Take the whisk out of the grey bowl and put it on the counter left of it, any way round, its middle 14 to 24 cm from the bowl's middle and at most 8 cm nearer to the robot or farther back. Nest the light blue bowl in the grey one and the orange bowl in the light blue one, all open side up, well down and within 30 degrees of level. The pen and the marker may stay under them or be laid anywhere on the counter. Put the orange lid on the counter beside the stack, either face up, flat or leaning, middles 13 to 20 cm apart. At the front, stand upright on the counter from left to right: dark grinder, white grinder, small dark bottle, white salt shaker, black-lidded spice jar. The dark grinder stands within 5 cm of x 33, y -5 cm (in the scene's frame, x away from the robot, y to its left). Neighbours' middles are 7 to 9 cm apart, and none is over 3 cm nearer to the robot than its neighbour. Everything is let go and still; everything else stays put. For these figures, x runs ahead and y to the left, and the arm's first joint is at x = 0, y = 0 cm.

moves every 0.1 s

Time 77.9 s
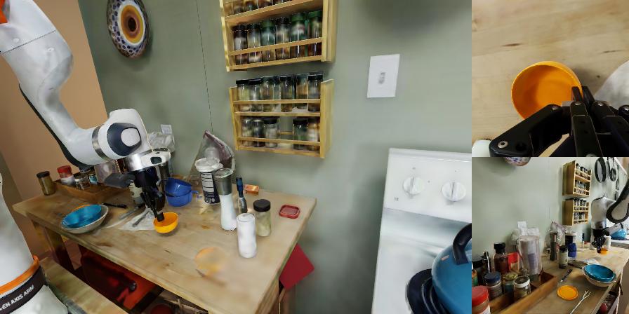C520 R430608418516598488429520567005e383459355

R492495492498498501495
R492494493498498501495
R493494493498498501495
R493494493498498501495
R493494493498498501495
R493494493498498501495
R493494493498498501495
R494494494
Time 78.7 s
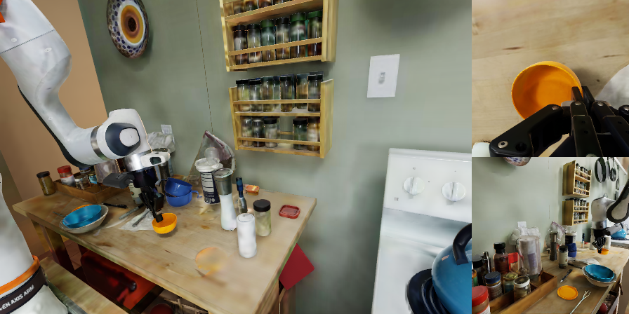C520 R429607417515598487428520566005e382459354

R495495496
R497496498
R499498499
hold
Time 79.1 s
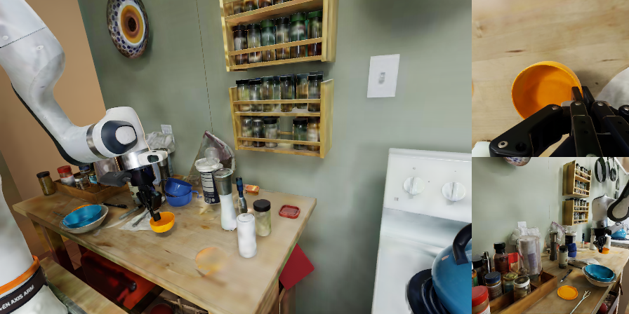C520 R428606416516598486427521565005e380459352

hold
hold
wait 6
R492488503
R485474506
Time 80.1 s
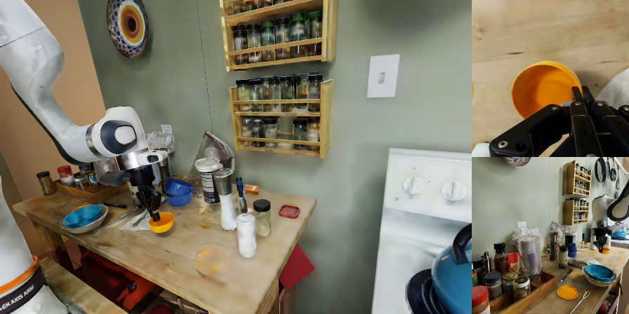C520 R427605415515598486428520566005e379459351

R463465513
R444460520
R428465523
R420472524
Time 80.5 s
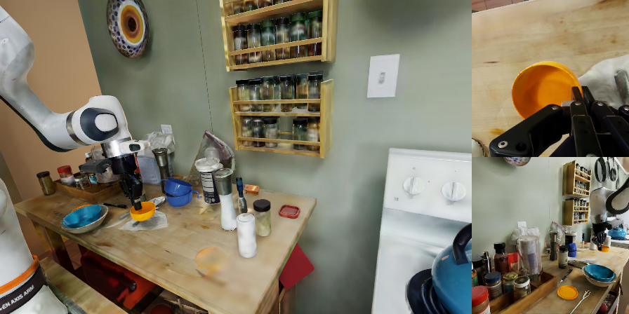C520 R410597421514598485426520564005e370459344

R420480523501502497495
R421486524501503498495
R423489525501503498495
R423491526500503499495
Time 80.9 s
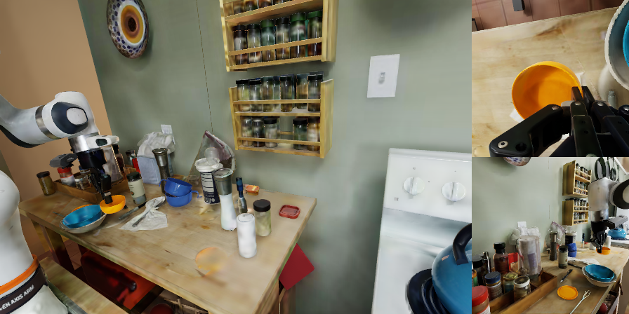C520 R385593427516598486425521563005e365459339

R423492527500504499495
R423495528500504500495
R431500526500504501495
R439504524499504501495
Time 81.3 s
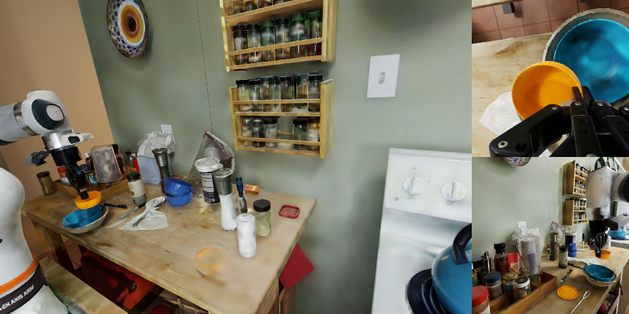C520 R362591432517598488425521563005e364459342

R456512520499504501495
R470518517499504501495
R487519513499503500495
R497518511500503500495
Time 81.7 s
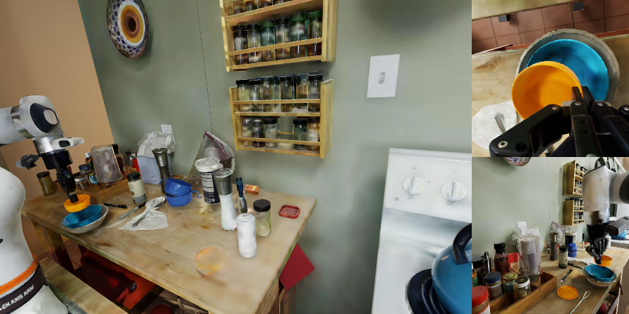C520 R353594434516598485426522564005e367459350

R501513512
R502507513502503500495
R503503513503503500495
R503501513503502499495
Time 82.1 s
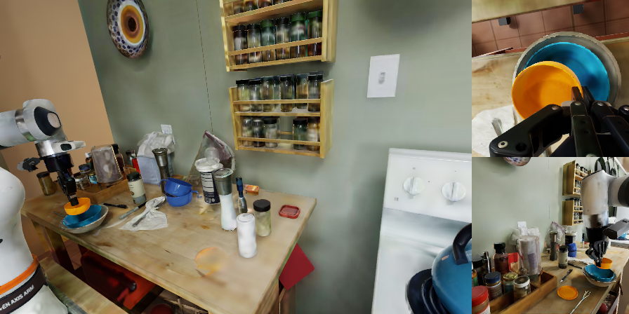C520 R353596434515598484426522564005e368459353

R503501513503502499495
R502501513503502499495
R502501513503502499495
R503501512503502499495
R503502512503502499495
R503502512503502499495
R503502512503502499495
R503502512503502499495
R503502512503502499495
R502502510
R501501507
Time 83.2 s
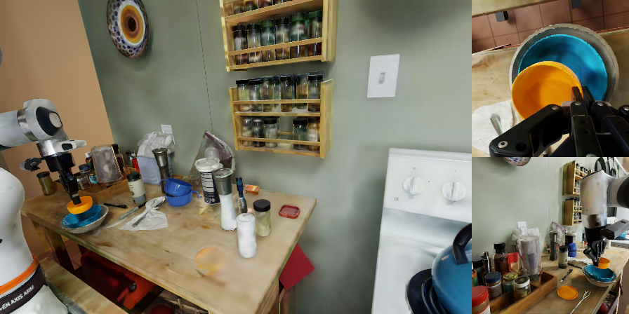C520 R354597436516598486427521565005e368460354

R500501504
hold
hold
hold
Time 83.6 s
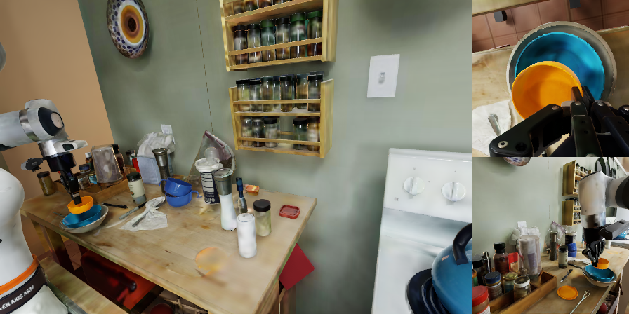C520 R354597437515598486427521566005e369460356

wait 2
R496515500
R492530500
R492537499
R492538496
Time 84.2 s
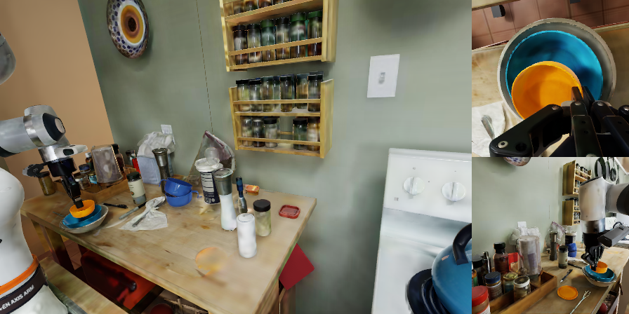C520 R353603438517598487427521566005e372461361

R495529496
R497520497
R499511498
R500506499
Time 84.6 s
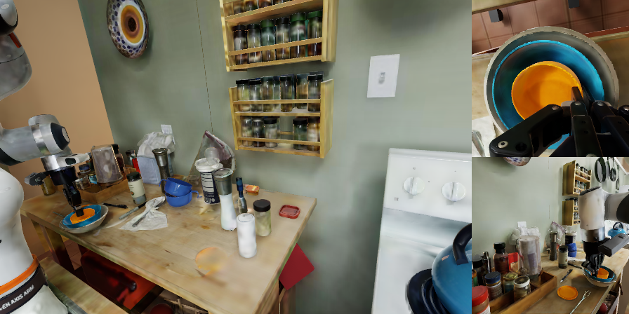C520 R352609437515598486427521565005e375462368

R500502500
hold
R501500500500500500514
R501500500500500500510
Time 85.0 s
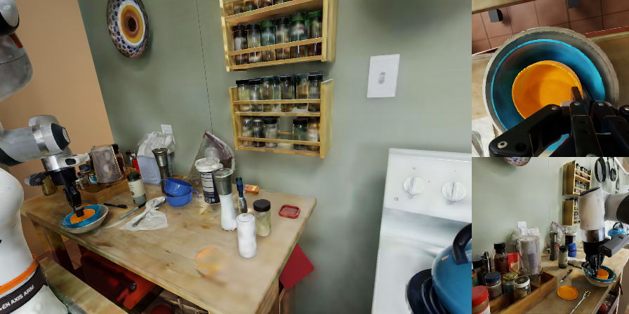C520 R352609437515598486427521566011e375463368

R501501500500500500508
hold
hold
hold
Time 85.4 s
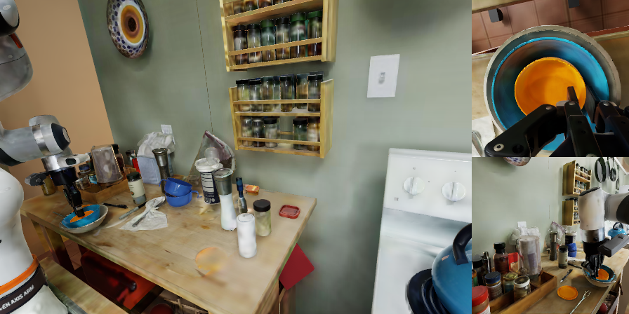C520 R352610437516598486427521566014e375462368

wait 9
R496480502
R493459505
R499443513
R507431517
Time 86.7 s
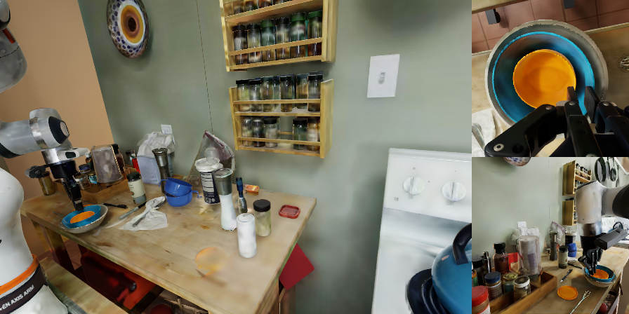C520 R351602441514598486429519567014e373461364

R527430527500495500540
R543434534500493501540
R556445540500491504540
R562455542500489505540
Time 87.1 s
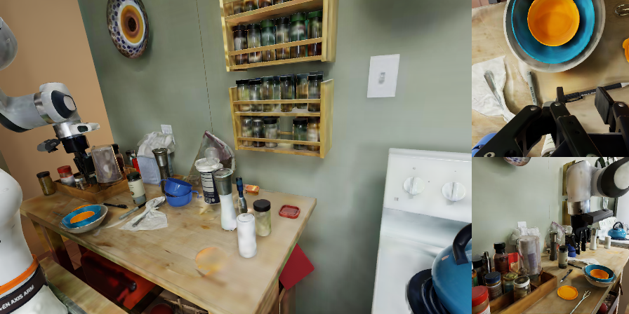C520 R361586452515598491426518565037e371460357

R561464543499488507540
R559469543499487508540
R556471544499486508531
R555471546500485508522
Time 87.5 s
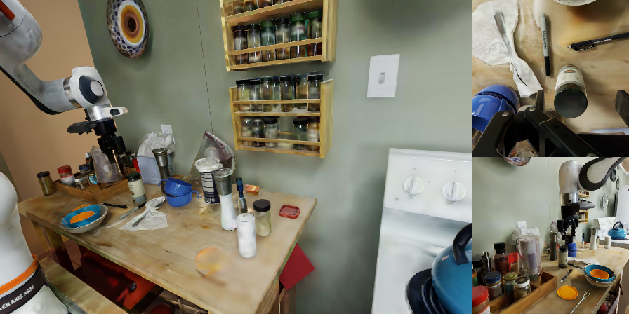C520 R381575466511599496419512557075e376460360

R554470547500485508512
R554469549500485508500
R551470548499486508500
R549472547499487508500
